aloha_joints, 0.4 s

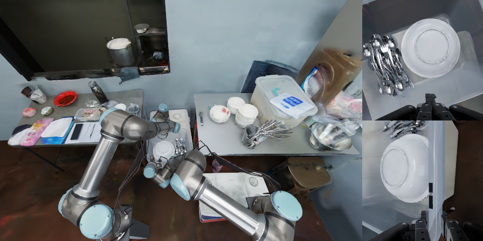R joints 144 -8 68 -176 -116 -47, 464 262 -280, 58 5 -81, -81 -7 -58, 23. L joints 59 -29 76 -138 -90 -15, 708 137 -169, 2 0 -100, 27 96 1, 0. Camera -97 50 971, 62 -3 -78, -7 -100 -1
[1.036, -0.504, 1.328, -2.411, -1.565, -0.260, 0.00, 2.510, -0.135, 1.186, -3.066, -2.031, -0.815, 0.26]

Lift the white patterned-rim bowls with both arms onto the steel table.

[1.025, -0.428, 1.296, -2.432, -1.573, -0.258, 0.00, 2.510, -0.135, 1.186, -3.066, -2.031, -0.815, 0.00]
